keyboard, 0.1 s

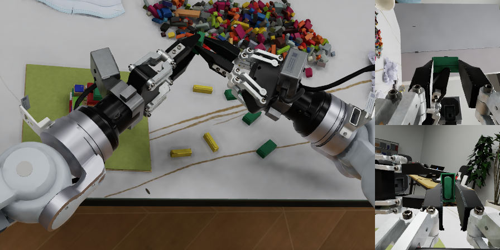R 178 666 645, -93 -24 29, 33 -17 93, 16. L 162 668 641, 64 -18 75, -12 -98 -14, 31. Camera 854, 18 78 59, 97 -23 0

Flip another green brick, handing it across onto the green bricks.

R> x14 L> x9
